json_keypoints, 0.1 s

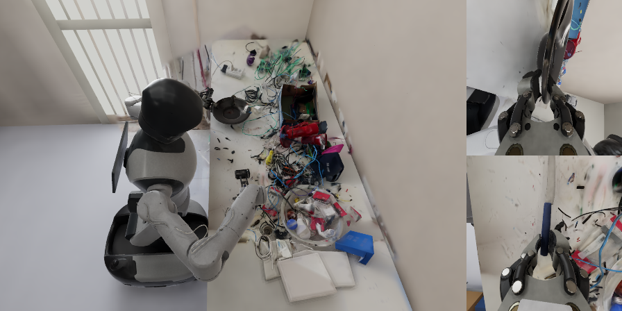R 359 -78 51, -5 50 -87, 99 10 0, 15. L 226 540 62, 87 -32 -37, 35 -12 93, 9. Camera 270 -693 1184, 3 61 -80, 100 -4 0
{"right": {"points": [364.9, -137.5, 155.5, 341.4, -79.7, 51.5, 376.2, -76.2, 51.4]}, "left": {"points": [121.8, 578.0, 106.8, 231.4, 537.9, 75.4, 221.2, 541.5, 48.6]}}

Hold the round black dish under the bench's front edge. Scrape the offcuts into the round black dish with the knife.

{"right": {"points": [365.5, -137.0, 157.1, 349.9, -78.0, 53.3, 369.8, -76.0, 53.4]}, "left": {"points": [121.5, 578.1, 107.9, 229.8, 538.5, 73.1, 222.8, 541.0, 54.5]}}
